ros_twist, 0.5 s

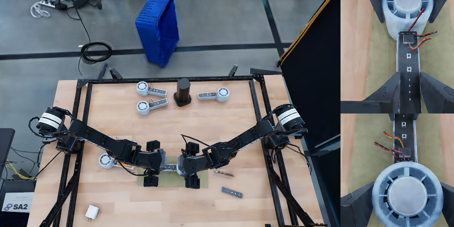R -107 -40 43, 3 56 -83, 100 -6 0, 59. L -103 48 54, -3 -57 -82, -100 5 0, 19. Camera -307 14 1035, 42 -1 -91, -2 -100 0

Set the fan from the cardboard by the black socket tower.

right_twist: {linear: {x: 0.000, y: 0.000, z: 0.000}, angular: {x: 0.00, y: 0.00, z: 0.00}}
right_gripper: {position: 0.043}
left_twist: {linear: {x: -0.001, y: -0.001, z: 0.001}, angular: {x: 0.00, y: 0.00, z: 0.00}}
left_gripper: {position: 0.033}
